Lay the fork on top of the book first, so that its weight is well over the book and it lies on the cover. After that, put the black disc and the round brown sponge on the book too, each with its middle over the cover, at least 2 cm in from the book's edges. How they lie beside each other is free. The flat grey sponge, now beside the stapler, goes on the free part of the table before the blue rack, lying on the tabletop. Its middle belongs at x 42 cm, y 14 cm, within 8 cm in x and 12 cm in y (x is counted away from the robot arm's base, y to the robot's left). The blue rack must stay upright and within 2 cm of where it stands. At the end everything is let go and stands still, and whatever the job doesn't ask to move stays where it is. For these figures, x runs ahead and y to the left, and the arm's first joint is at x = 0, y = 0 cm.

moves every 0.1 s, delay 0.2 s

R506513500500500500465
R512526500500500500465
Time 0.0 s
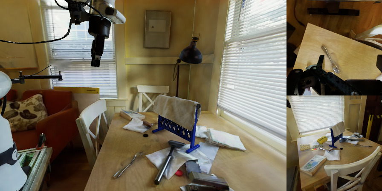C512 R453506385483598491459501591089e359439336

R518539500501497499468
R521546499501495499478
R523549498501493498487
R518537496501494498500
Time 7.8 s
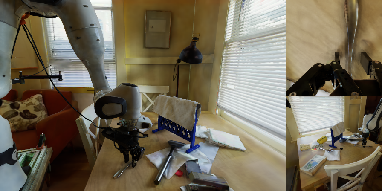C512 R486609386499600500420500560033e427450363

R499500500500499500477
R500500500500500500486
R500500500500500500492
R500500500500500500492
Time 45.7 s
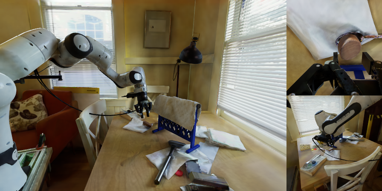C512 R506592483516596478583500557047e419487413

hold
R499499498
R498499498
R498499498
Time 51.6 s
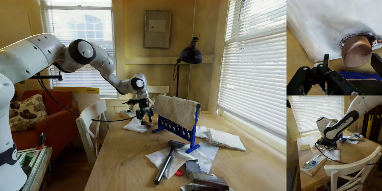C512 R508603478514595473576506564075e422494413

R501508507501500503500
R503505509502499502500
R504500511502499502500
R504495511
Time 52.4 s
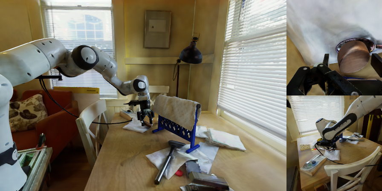C512 R509605479511596474576509565075e425499413

R499502498
R499501498
R500501498
hold
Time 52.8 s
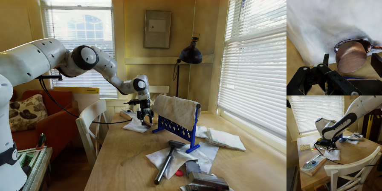C512 R509605480511596474576509565075e425499413

hold
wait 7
R500499499500500499460
R500499499500500499460
R500499499500500499460
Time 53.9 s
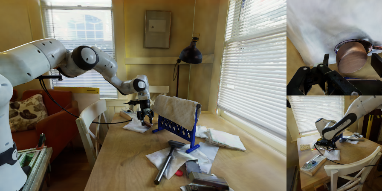C512 R509605480511596473576509565072e425499413

R500499499500500499460
R500498500501500499460
R499499500501500499460
R499498500500500499460
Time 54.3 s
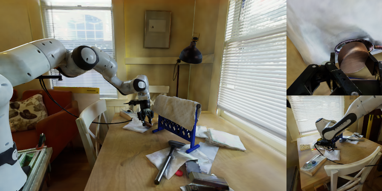C512 R509605479511596473576509565056e425499413

R499498500
hold
hold
hold
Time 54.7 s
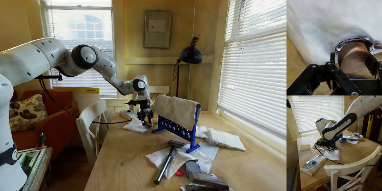C512 R509605479512596474576508565056e425498413

R499487503
R497475507
R491461516502501501490
R484451522503502502490
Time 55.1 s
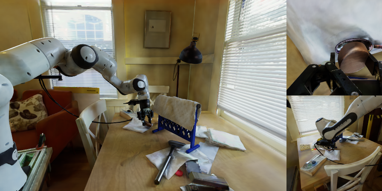C512 R509603480513596474575508565056e424496413

R477456528505503504490
R471465533507503506490
R472478531508503506490
R471490532508504507490
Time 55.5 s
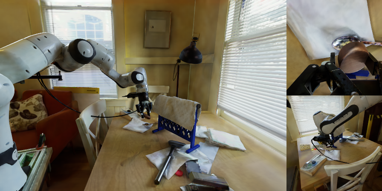C512 R504590488512597479576504565056e422491413

R470496534509504507490
R468499538510504507490
R468500542511504507490
R469500545512504506490
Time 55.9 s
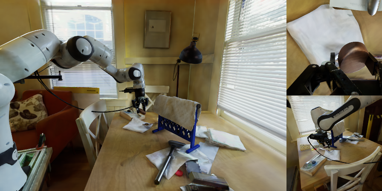C512 R496587497507599487577503563056e420489413

R471501544512504506490
R481501533509503504490
R485506527506502503490
R488511524503502502490
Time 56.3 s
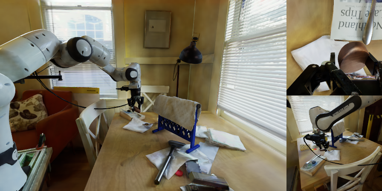C512 R487587508502600497579500561056e418489414

R489515524503502502490
R491517524502501502490
R494516521
R498516518
